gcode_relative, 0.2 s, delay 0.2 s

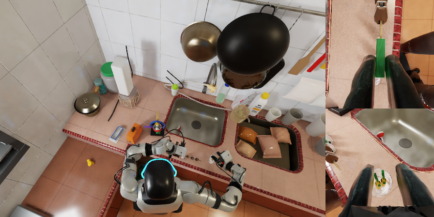R 214 -345 97, 73 45 -51, 52 -85 0, 27. L 233 -118 81, 0 -50 -87, -94 31 -17, 10. Camera -105 -2 1131, 54 -2 -84, -1 -100 2

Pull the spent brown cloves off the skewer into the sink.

T1 G91 G1 X-3.8 Y-2.0 Z14.4 A-0.5 B-0.6 C0.3 S34.4
T2 G91 G1 X0.4 Y-0.1 Z0.0 A0.0 B0.0 C0.0 S0.0
